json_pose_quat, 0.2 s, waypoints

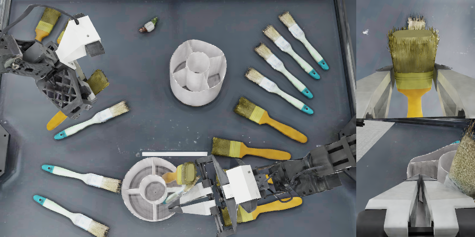R -119 1 112, -26 96 -13, 97 26 0, 0. L 110 183 128, 4 -35 -93, -87 -47 14, 37. Camera -148 -4 822, 28 0 -96, -1 -100 0
{"right": {"position": [-0.119, 0.001, 0.112], "rotation": [0.523, -0.457, -0.597, -0.402], "gripper": 0.000}, "left": {"position": [0.110, 0.183, 0.128], "rotation": [0.145, 0.851, -0.492, 0.109], "gripper": 0.037}}

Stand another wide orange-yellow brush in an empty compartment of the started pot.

{"right": {"position": [-0.116, -0.009, 0.085], "rotation": [0.499, -0.477, -0.615, -0.382]}, "left": {"position": [0.044, 0.171, 0.164], "rotation": [0.225, 0.762, -0.584, 0.166], "gripper": 0.000}}
